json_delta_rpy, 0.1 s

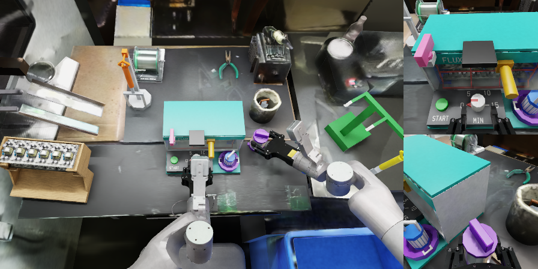R 493 -224 63, 64 64 -42, 71 -71 1, 46. L 404 -19 66, 86 0 -51, 0 -100 0, 39. Camera 150 -1 865, 41 -4 -91, -3 -100 3

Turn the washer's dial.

{"right": {"position": {"x": -3.2, "y": 0.1, "z": 9.5}, "rotation": {"roll": -0.1, "pitch": 0.2, "yaw": 0.1}, "grip": 0.51}, "left": {"position": {"x": 7.1, "y": -0.8, "z": -4.6}, "grip": 0.57}}
